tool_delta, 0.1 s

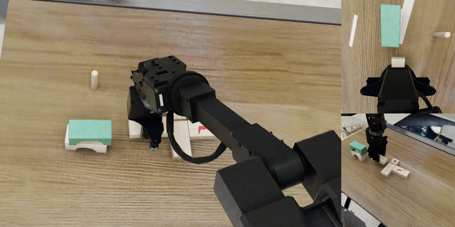R 73 672 291, 0 100 0, -11 0 99, 27. Camera 710, 14 90 42, 99 -15 0

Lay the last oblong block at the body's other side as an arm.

R497500513500501500493
